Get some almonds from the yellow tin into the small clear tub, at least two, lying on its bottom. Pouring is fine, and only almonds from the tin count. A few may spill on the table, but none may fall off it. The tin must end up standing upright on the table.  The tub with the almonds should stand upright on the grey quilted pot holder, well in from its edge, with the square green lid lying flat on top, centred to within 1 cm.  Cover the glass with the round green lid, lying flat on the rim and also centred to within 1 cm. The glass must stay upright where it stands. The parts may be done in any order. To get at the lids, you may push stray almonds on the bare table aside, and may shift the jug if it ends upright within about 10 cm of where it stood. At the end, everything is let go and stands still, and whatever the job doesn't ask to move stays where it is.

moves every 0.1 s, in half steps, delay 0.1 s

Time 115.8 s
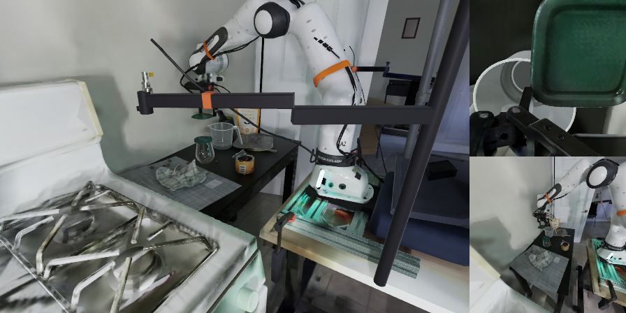C524 R470589585500600500414500551087e540479499

R660498576498506500490
R652500576500506502490
R645518575500506502490
R639536574501506504490
R626552569499506504490
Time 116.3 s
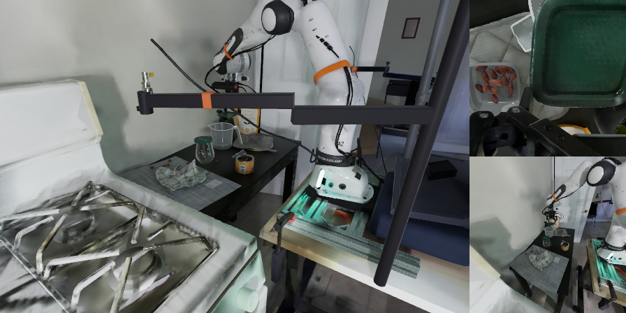C524 R501592603502600500416501555087e548477505

R611562568501506504490
R583556557501506504490
R556548546
R524528528
R503510518
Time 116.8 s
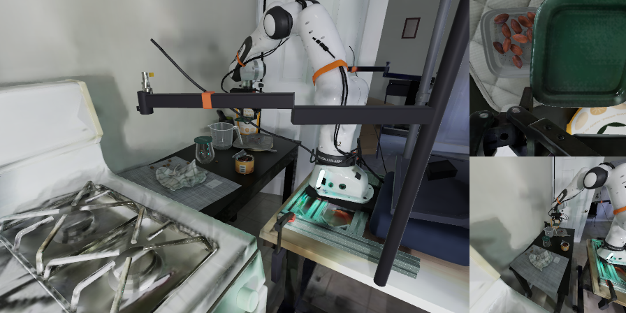C524 R520602612501600499418501557087e551480511

R490500512
R488494511
R491496508
R493498507
R495498505
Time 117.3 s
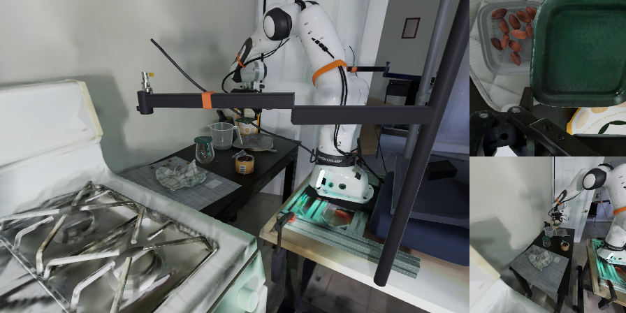C524 R519602612500600499418500557087e550481512

R495498505
R495498505
R495498505
R495498505
R497500505
R499500504
R501502504
R501502504
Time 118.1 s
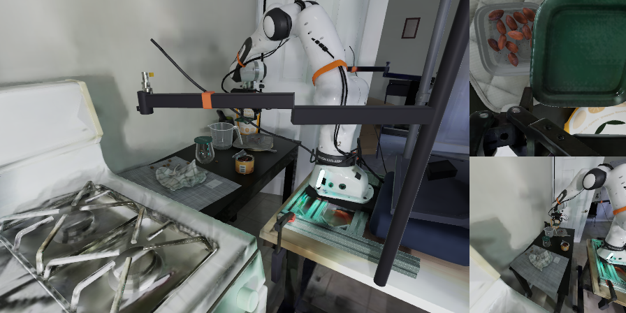C524 R518602613499600500418499557087e550481512

R501502504
hold
hold
hold
hold
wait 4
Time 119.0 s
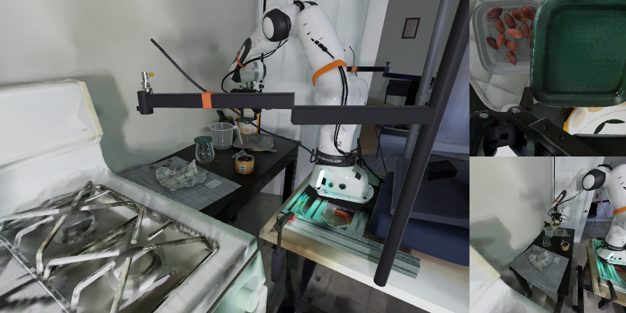C524 R518602613499600500418500558087e550481512

hold
R514510489500496500490
R529520480500494500490
R548536466500490500490
R562546453500488500490
R560542452500488500490
R555536448498488502490
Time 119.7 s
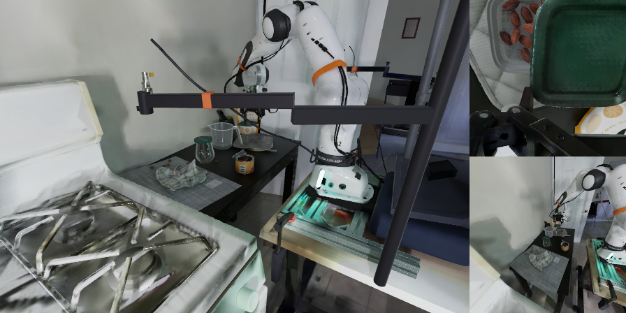C524 R526609610502600500415502552087e550481512

R548528452499490504490
R537518458499492506490
R522516465501496506490
R509516472501498506490
R501516475499498506490
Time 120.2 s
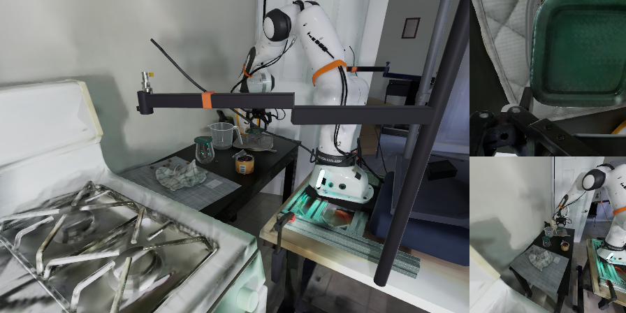C524 R533616606502600500413502549087e550481513

R498510480499498506490
R499512486
R500514490
R500514490
R498518490
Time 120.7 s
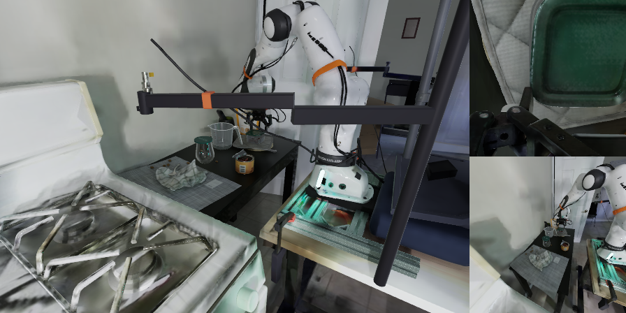C524 R533619605501600499412501548087e551481513

R498520492
R498518492
R498512492
R499506494
R499502494
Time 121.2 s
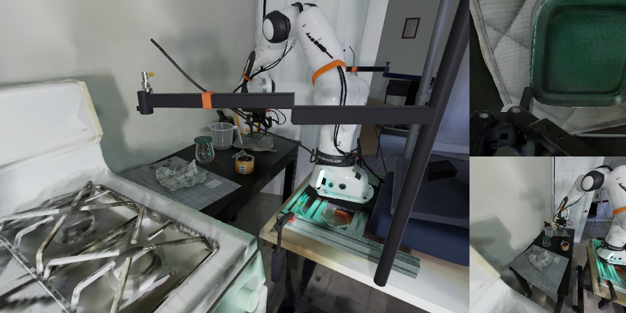C524 R533621604501600499412502548087e550482514

R499502494
R499502494
R497502495
R497502495
R497502495
R497502495
R499502494
R499500494
R501498494
R501496494
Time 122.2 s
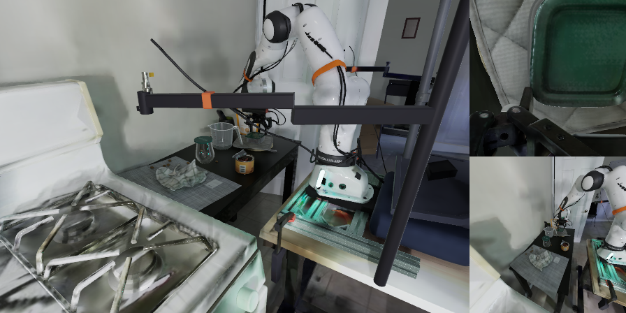C524 R532622604500600499412501548087e551483515

R501496494
R501496494
R501496494
R501496494
R501496494
R501496494
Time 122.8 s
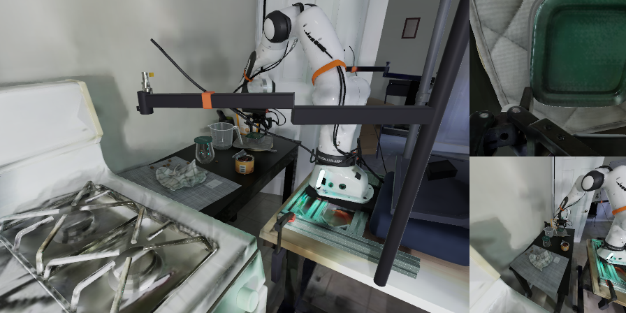C524 R532622604500600500412500548087e551482515

R501496496
R500496498
R500496500
hold
hold
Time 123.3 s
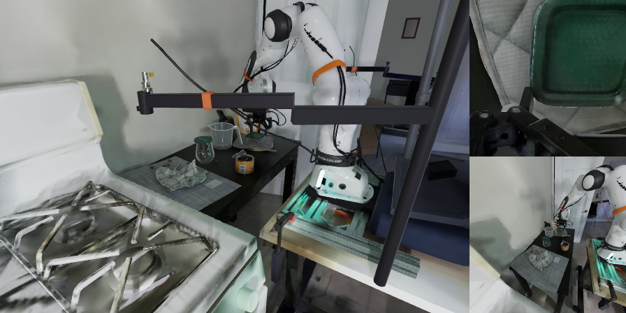C524 R532621604499600500412500548087e551482514

hold
hold
hold
R502500500500500498514
hold
hold
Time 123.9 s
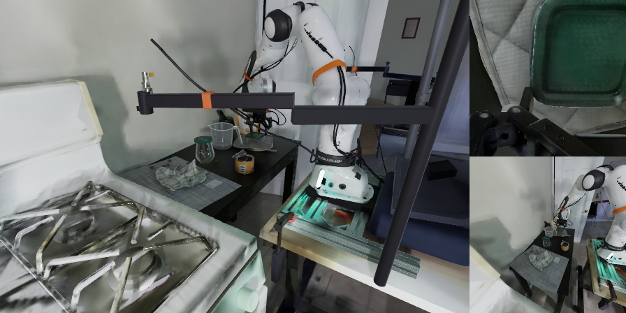C524 R532621604499600500412500548089e551482514

hold
hold
hold
hold
hold
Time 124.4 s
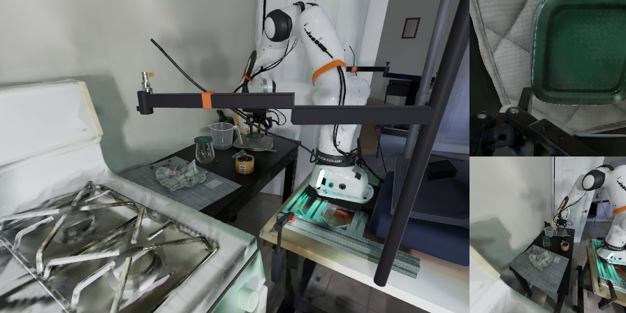C524 R533621604500600500412500548089e552481514

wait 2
R500490502
R503480504
R503466505
R501452504
R501430504
R498414502
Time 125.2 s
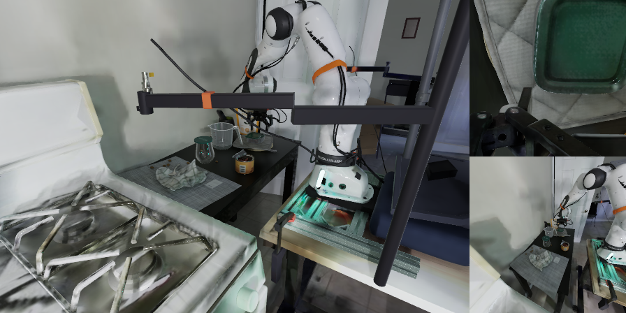C524 R534616605500600500412500547089e553479512

R498416502
R496426501
R496454499
R495478497
R495494497
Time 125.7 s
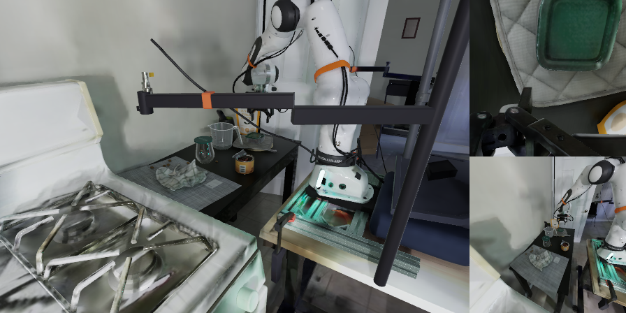C524 R534604606499600500412499547089e557474508

R495502497
R496502499
R498502498
hold
hold
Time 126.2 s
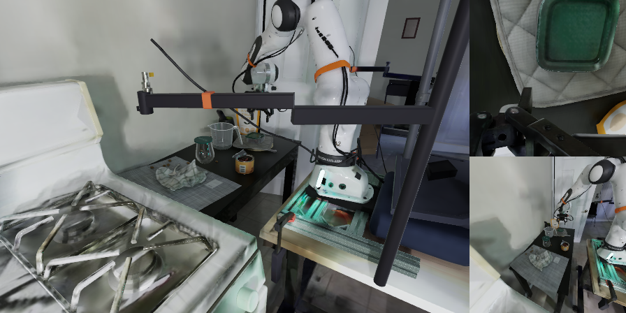C524 R534604605499600500412500548089e557474508

hold
hold
hold
R498502502
R498502502
R499504504
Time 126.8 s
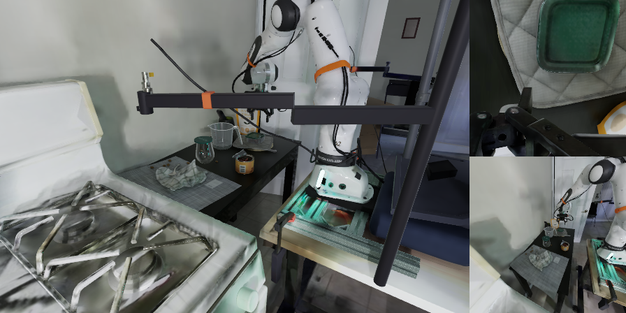C524 R533603605500600499412500548089e557474508

R499504504
R501504504
R499502504
R499502504
R499502504
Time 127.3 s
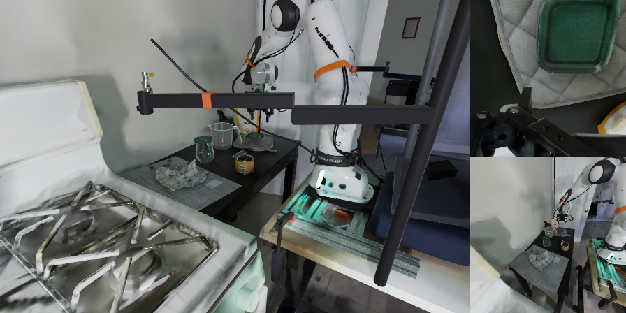C524 R534604605500600499412500548089e556474508

done
